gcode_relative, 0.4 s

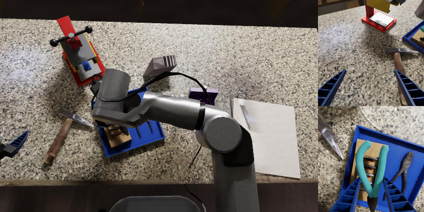R 392 100 80, 16 12 -98, 60 -80 0, 46. L 336 426 130, 75 -29 -60, -35 -94 1, 102. Camera 156 -12 848, 34 -6 -94, -1 -100 6

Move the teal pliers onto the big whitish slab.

T1 G91 G1 X-9.6 Y-90.2 Z3.8 A-0.2 B-0.4 C-1.1 S0.1
